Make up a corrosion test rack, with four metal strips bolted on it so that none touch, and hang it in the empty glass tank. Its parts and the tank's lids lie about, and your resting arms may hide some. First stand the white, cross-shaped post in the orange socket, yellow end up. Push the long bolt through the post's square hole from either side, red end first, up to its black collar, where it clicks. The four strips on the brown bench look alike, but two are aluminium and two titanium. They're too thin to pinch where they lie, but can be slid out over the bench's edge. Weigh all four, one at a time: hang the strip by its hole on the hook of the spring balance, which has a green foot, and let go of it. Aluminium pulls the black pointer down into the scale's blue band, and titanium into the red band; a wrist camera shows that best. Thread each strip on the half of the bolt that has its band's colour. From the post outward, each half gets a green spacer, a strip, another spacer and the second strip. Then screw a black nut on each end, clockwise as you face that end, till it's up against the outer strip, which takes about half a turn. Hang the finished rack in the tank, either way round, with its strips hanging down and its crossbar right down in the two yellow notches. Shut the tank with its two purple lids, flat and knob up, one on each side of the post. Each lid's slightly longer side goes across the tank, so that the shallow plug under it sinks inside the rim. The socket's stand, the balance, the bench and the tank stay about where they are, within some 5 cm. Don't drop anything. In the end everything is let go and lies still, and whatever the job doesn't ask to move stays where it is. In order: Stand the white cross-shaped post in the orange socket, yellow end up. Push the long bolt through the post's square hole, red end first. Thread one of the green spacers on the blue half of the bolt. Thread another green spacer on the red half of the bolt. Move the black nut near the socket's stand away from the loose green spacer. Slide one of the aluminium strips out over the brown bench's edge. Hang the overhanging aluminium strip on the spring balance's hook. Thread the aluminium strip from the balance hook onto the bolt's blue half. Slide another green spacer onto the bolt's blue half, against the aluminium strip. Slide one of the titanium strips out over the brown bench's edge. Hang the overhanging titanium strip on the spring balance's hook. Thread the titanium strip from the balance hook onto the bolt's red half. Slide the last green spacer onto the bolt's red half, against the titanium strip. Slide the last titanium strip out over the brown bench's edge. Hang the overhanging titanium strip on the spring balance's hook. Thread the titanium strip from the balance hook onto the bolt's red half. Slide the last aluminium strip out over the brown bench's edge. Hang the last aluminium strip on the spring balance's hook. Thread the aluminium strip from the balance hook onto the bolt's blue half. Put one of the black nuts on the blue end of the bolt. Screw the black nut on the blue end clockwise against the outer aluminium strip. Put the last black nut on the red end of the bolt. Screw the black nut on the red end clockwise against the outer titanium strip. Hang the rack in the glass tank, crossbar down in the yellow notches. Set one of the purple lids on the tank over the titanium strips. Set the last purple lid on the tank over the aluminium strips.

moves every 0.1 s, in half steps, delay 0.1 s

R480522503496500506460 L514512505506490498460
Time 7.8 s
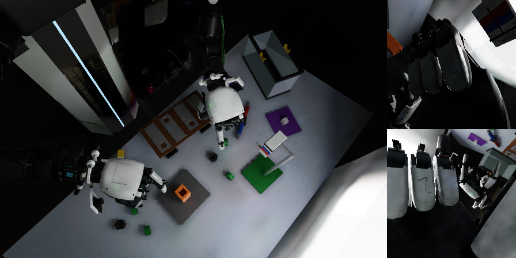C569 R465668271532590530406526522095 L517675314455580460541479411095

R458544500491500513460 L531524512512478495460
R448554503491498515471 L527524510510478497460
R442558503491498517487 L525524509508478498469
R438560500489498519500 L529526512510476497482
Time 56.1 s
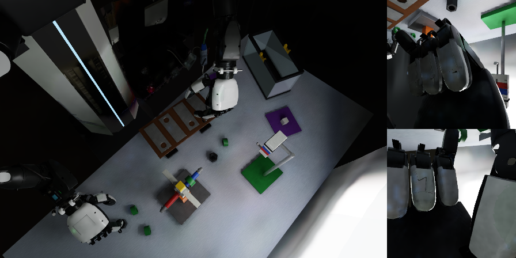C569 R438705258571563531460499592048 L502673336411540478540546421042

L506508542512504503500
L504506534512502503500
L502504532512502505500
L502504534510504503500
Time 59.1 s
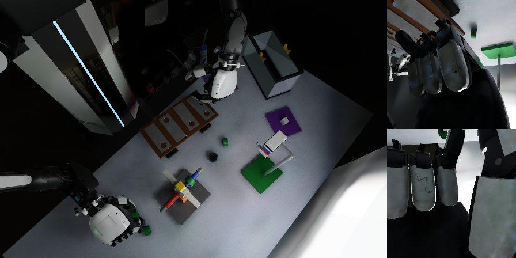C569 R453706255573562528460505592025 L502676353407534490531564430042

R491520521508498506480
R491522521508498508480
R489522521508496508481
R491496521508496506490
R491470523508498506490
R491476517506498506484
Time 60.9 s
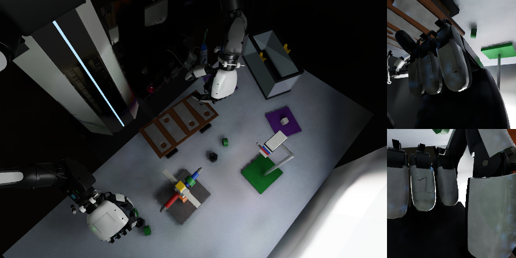C569 R451703259570564532459500591012 L502676353407534490531564430042

R500500500500500500535
R500500500500500500525
R500500500500500500517
R500500500500500500511
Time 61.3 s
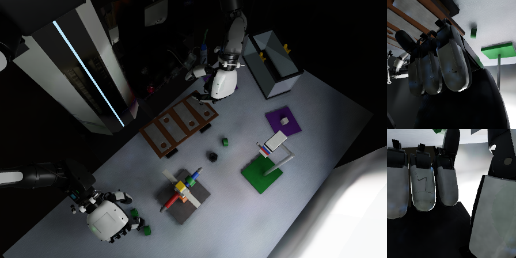C569 R452703259570564532459500591044 L502676353407534490531564430042

R500500500500500500507
R500500500500500500506
R500500500500500500505
R500500500500500500505
R480492497500500500505
R464486494
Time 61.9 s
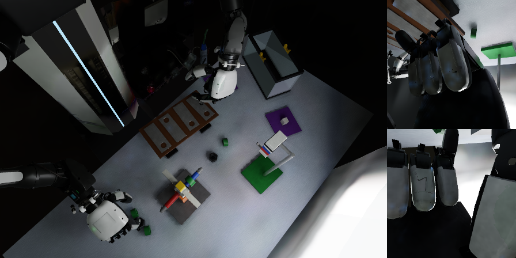C569 R451702259570563532458500591049 L502676353407534490531564430042

R463490490
R463502490
R468510494
R468516498
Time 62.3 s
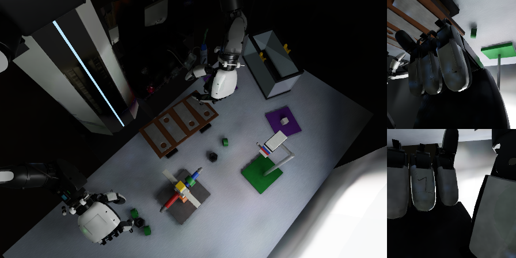C569 R445701258571563532459500591049 L502676353407534490531564430042

R472516498
R476512497
R480512499
R480512499
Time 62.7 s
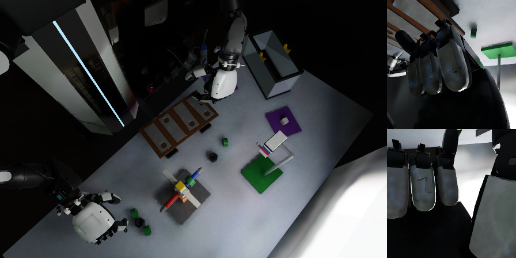C569 R441703258570563533459499591049 L502676353407534490531564430042

R482510497
R482510499
R488508499
R492506498
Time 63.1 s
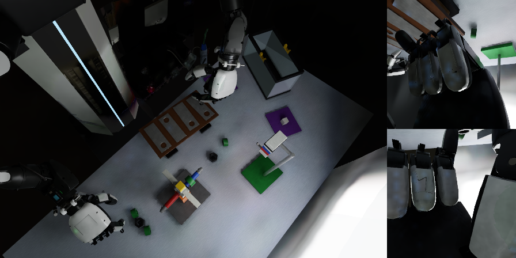C569 R439704258570563532459499591049 L502676353407534490531564430042

R498504500
hold
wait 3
R500500494500498500496
R501500488
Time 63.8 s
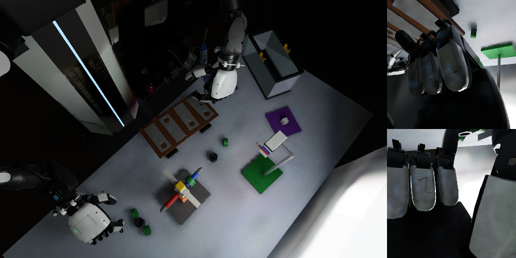C569 R439705258570563533458499591049 L502676353407534490531564430042

R501502484500496500500
R503500482
R499500486
R500498492
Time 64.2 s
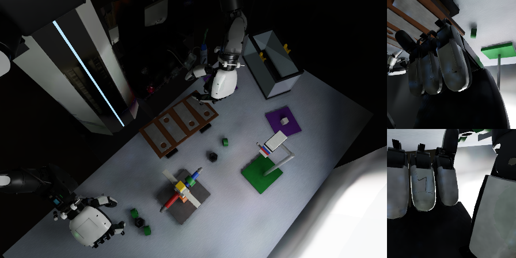C569 R439705255570563534457499590049 L502676353407534490531564430042

hold
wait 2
R526500501
R552504501
R568504506
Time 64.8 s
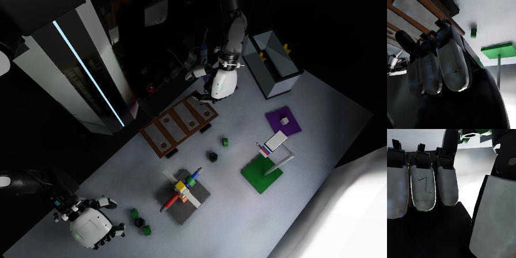C569 R442706254568565533457500590049 L502676353407534490531564430042

R569506512502498494500
R545504511
R529514512
R517526511
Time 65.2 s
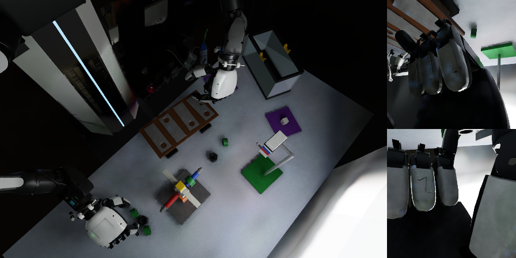C569 R450707255569564534456500590049 L502676353407534490531564430042

R511522509
R506512508502500500460
R504504504500500500460
R502502502500500500465
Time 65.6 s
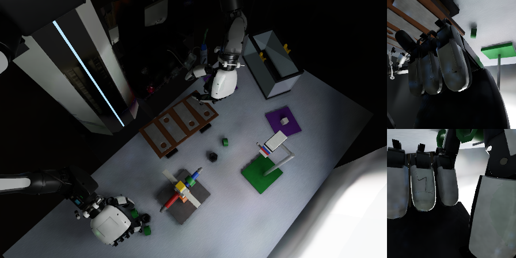C569 R452709256569563534456500590027 L502676353407534490531564430042

R500502502500500500477
R500502502500500500477
R500502502500500500477
R500476502
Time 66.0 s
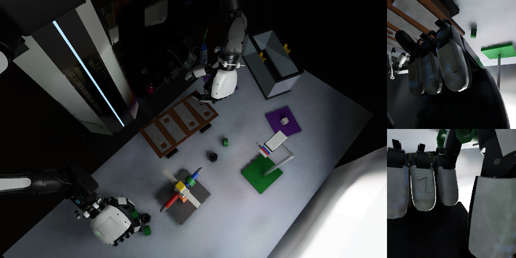C569 R452709256570563534456500590027 L502676353407534490531564430042

R500450500
R502456496
R502474492
R500490496
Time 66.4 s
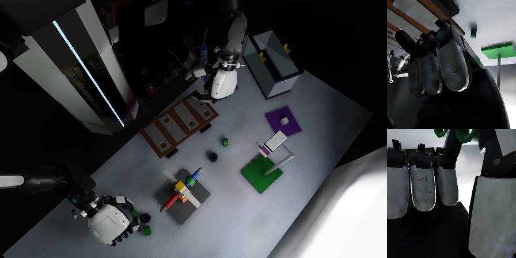C569 R452704256570564534456501590027 L502676353407534490531564430042

R500496500
hold
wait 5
R521464485503490510490
R542430472505478520490
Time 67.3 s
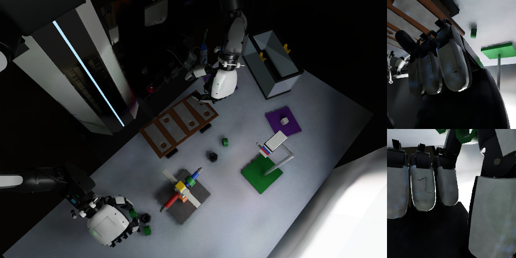C569 R451704257564567537453496588027 L502676353407534490531564430042

R562396460504474508490
R567384454504476498490
R558394459504476492490
R560396467505476482490
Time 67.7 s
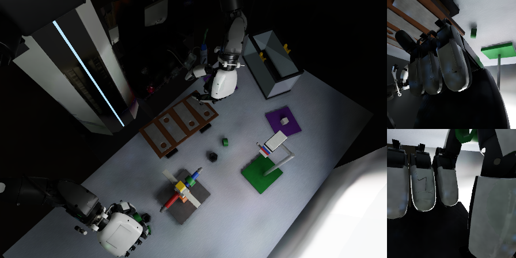C569 R459689252550572549439490578027 L502676353407534490531564430042

R555406477501478480490
R557410483501480478490
R546442497501488484490
R536466504503496488490
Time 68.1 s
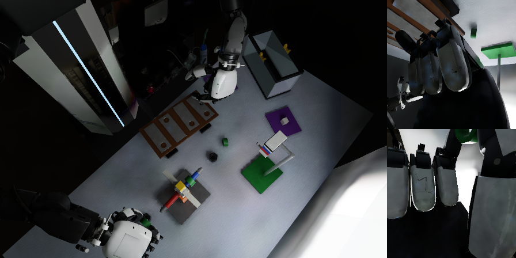C569 R470672249549566557426497567027 L502676353407534490531564430042

R523488509
R519494513
R517496511500498498490
R517496511
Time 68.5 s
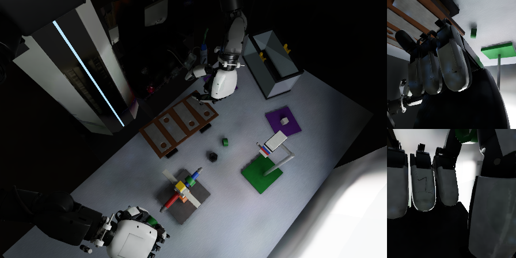C569 R473671250549565558425498566027 L502676353407534490531564430042

R515496511
R513496511500498498490
R508498508
R504500504
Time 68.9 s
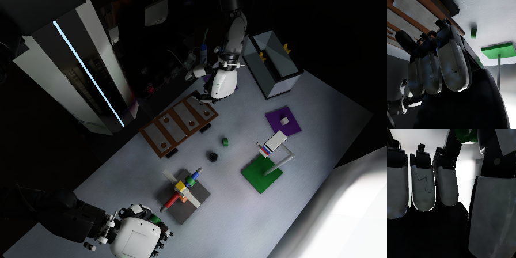C569 R474670251549565558425499566027 L502676353407534490531564430042

hold
hold
hold
hold
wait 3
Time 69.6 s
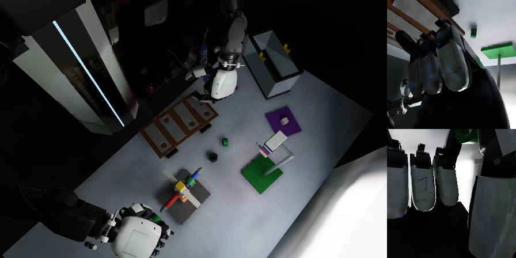C569 R475670251549565558424499565027 L502676353407534490531564430042

hold
R504502504
R509502510
R509502510
R509500510
R509500512
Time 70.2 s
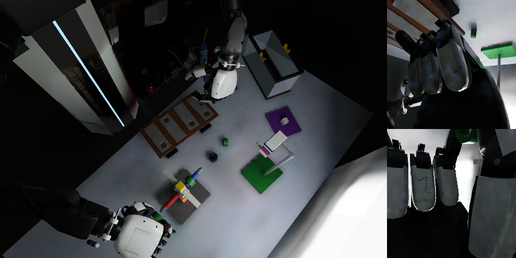C569 R476670252549565558424499566027 L502676353407534490531564430043

R511500511
R511500513
R513500513
R513500513
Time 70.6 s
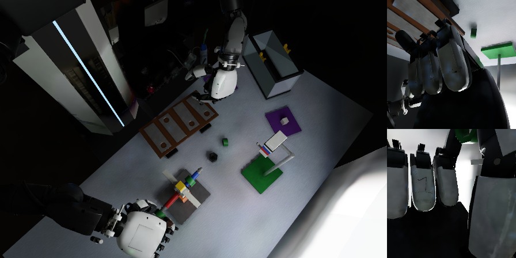C569 R478670254549565558425499566027 L502676353407534490531564430043

R513500513
R513500515
R509500512
R509500512
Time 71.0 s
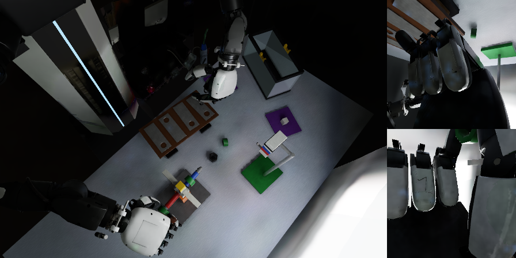C569 R480670256549565558424499565027 L502676353407534490531564430043

R509500510
R511500511
R513500513
R509500512
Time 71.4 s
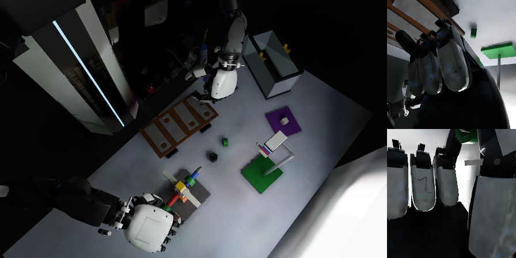C569 R482670258549565558425499566027 L502676353407534490531564430043

R509500512
R509500512
R511500513
R513500513
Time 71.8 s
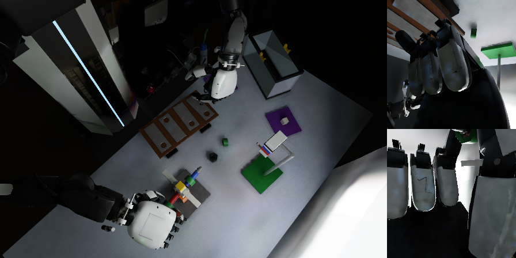C569 R483670259549565558425499566027 L502676353407534490531564430043

R509500510
R509500510
R511500509
R511498513
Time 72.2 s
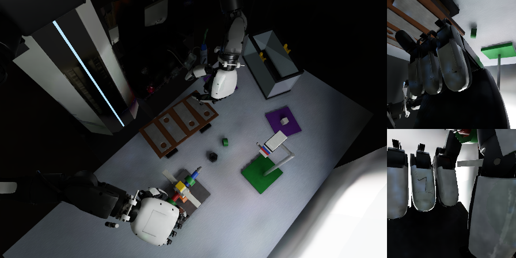C569 R485670261549565558425499566027 L502676353407534490531564430043

R513498515
R509500510
R504500506
hold
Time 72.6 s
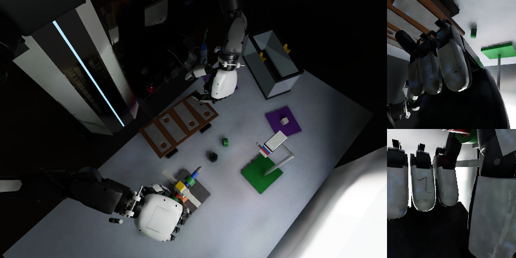C569 R487670263549565558424499565027 L502676353407534490531564430043

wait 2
R500500500500500500523
R500500500500500500523
R500500500500500500519
R500500500500500500511
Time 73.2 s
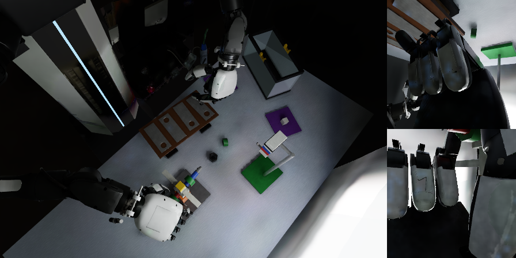C569 R487670263549565558424499565036 L502676353407534490531564430043

R500500500500500500508
R500500500500500500506
R500500500500500500505
R500500500500500500505
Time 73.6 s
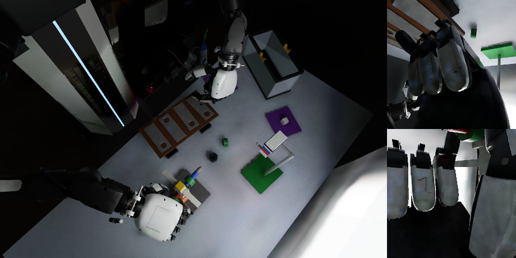C569 R487670263549565558424499565039 L502676353407534490531564430043

R500500500500500500505
R481486481500500500505
R462472462
R463470456
R455482448490506501507
R443494447478504505507
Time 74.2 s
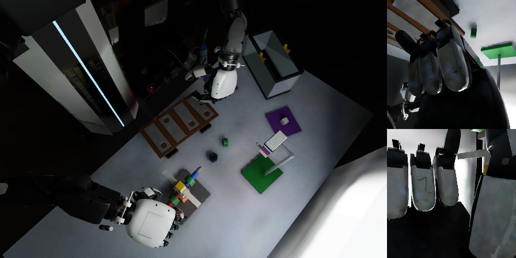C569 R481666257548567557424499564040 L502676353407534490531564430043

R456498464484502505506
R459514476480498507505
R457530478471494512505
R451544487467490518505
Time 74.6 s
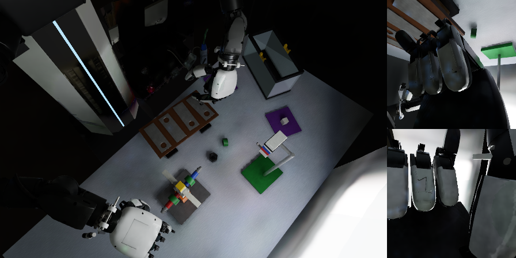C569 R474667251545576547423507563042 L502676353407534490531564430043

R449548489467490520505
R449548491467488522505
R447548491467486522500
R452544493469486522500
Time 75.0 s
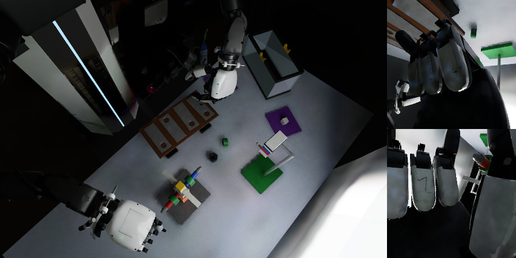C569 R466674249533590530417512554042 L502676353407534490531564430043

R450544493469486524500
R458542494469486522500
R462542496471484520500
R468540498471482520500
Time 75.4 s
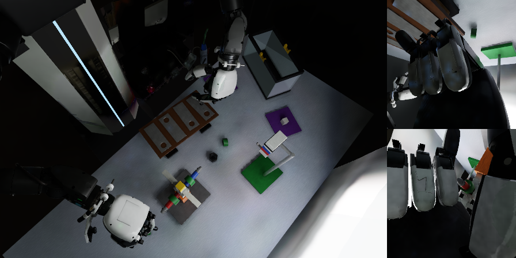C569 R459680246519598510410513542042 L502676353407534490531564430043

R472540502471480522500
R480538505473480522500
R484538505473482520500
R490538507471482518500
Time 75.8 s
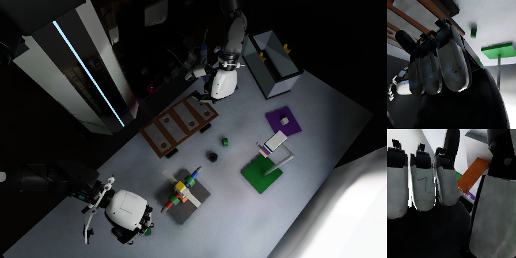C569 R455686245506599491404509528042 L502676353407534490531564430043

R492542506471480518500
R501542512481486513500
R505540512490494509500
R509532512494498506500
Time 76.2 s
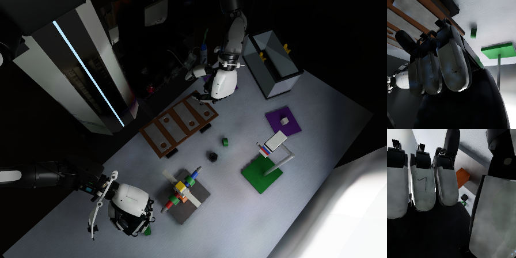C569 R455692246499596473401504516042 L502676353407534490531564430043

R507526510496498504500
R506522508496498504500
R504520504494498504500
R506518506
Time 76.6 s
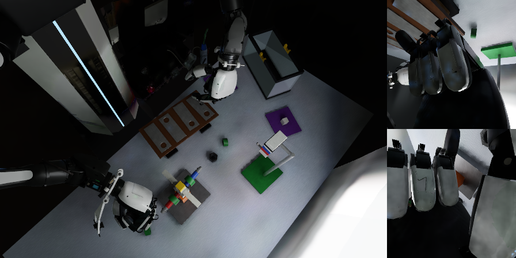C569 R456695248497595469401502514042 L502676353407534490531564430043

R504520506496498504500
R502514504
R500510502
R498504498
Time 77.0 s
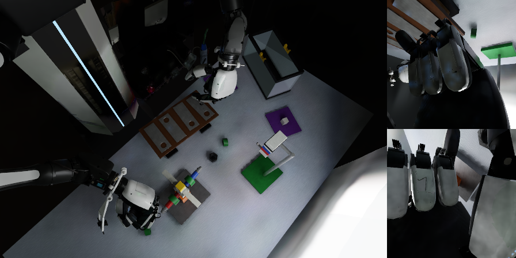C569 R458698249496595468401500513042 L502676353407534490531564430043

R496502496
R496502496
R496502496
R498502496
hold
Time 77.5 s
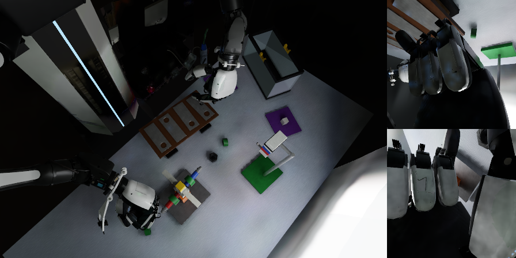C569 R458698248496594467401500513042 L502676353407534490531564430043

hold
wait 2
R509520518
R520540535500502500500
R524550543
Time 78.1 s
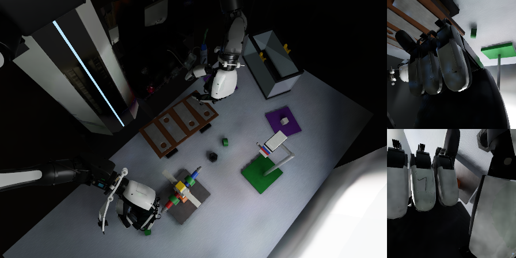C569 R458700249495594465401500515043 L502676353407534490531564430043

R527552545504500500500
R515544519
R506536498
R499522490
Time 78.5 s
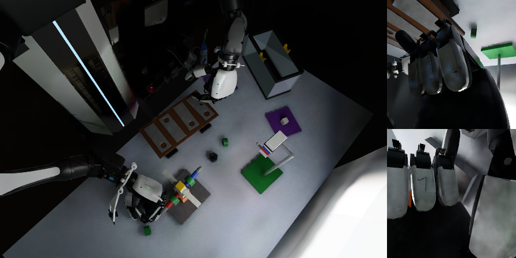C569 R461709254495595468401500515043 L502676353407534490531564430043

R498508492500500500460
R500502498500500500460
R500500500500500500470
R502500500500500500477
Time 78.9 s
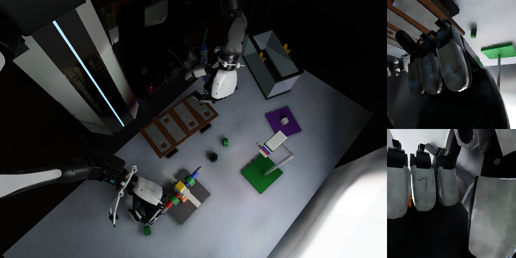C569 R461710252495594467401500515027 L502676353407534490531564430043

R502498500500500500477
R502498500500500500477
R502474500
R500450500
R502456500
R504474496
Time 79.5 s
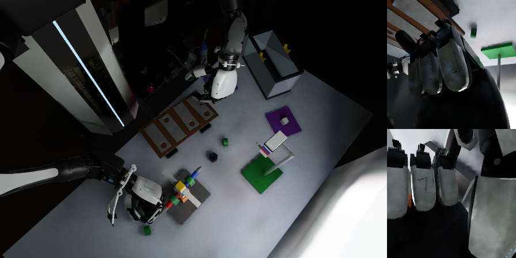C569 R461706253494594468401498515027 L502676353407534490531564430043

R502492496
hold
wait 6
R487490521500486498490
R478480539502474498490
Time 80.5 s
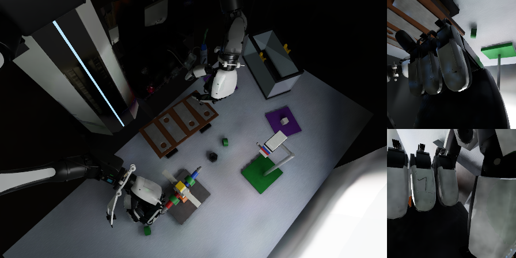C569 R462702253498594467401502512027 L502676353407534490531564430043

R463480548500468502490
R456486543498470504490
R465494522498482506490
R473516512498490506490
